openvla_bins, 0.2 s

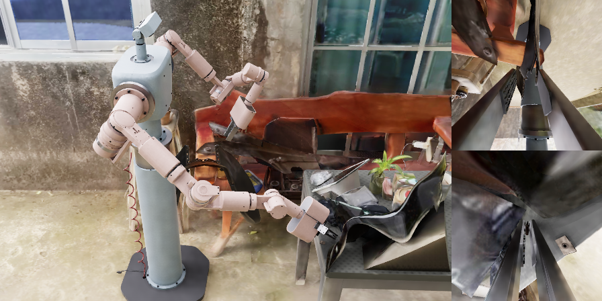R 409 323 1743, 76 49 42, -54 84 0, 5. L 11 -67 2137, -48 79 38, 25 54 -80, 30. Camera 1283, 0 -83 -56

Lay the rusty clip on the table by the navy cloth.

128 128 129 128 128 128 6 128 128 128 128 128 128 94
